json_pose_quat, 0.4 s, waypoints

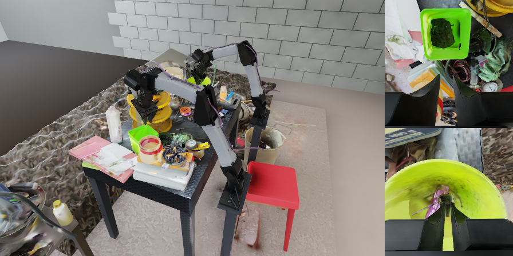R 461 -402 107, 51 -11 -85, -19 -98 1, 9. L 448 260 216, 40 -20 -89, -44 -90 0, 22. Camera -94 985 807, 32 -74 -58, -92 -39 -1
{"right": {"position": [0.461, -0.402, 0.107], "rotation": [0.031, 0.958, -0.088, 0.269], "gripper": 0.009}, "left": {"position": [0.448, 0.260, 0.216], "rotation": [0.054, 0.948, -0.220, 0.223], "gripper": 0.022}}

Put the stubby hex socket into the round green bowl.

{"right": {"position": [0.461, -0.405, 0.108], "rotation": [0.024, 0.958, -0.079, 0.274], "gripper": 0.000}, "left": {"position": [0.448, 0.259, 0.216], "rotation": [0.055, 0.948, -0.220, 0.223]}}
